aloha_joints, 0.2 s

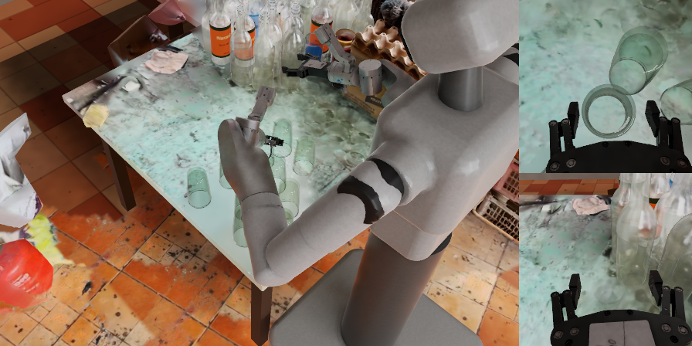R joints 1 8 -1 -100 8 27 7, 569 -222 195, 95 14 -28, 14 -99 -2, 70. L joints -23 18 36 -90 1 47 -44, 469 -8 106, 34 -62 -71, -87 -49 0, 69. Camera -251 725 1176, 46 -45 -76, -69 -72 2
[-0.405, 0.322, 0.622, -1.568, 0.024, 0.819, -0.763, 0.99, 0.021, 0.142, -0.016, -1.752, 0.134, 0.477, 0.116, 1.00]

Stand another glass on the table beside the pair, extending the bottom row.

[-0.411, 0.371, 0.589, -1.653, 0.005, 0.880, -0.797, 1.00, 0.021, 0.142, -0.016, -1.752, 0.134, 0.477, 0.116, 1.00]
